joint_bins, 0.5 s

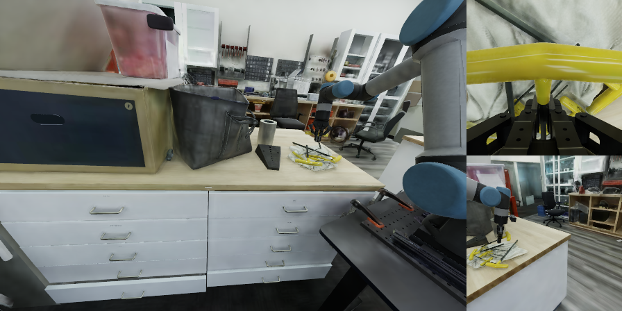R joints -206 -58 87 -102 -88 15, 593 -125 99, -26 16 -95, -64 -77 4, 7. Camera 21 714 386, 79 -41 -45, -42 -90 9

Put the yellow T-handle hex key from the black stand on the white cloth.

118 139 119 147 135 121 0
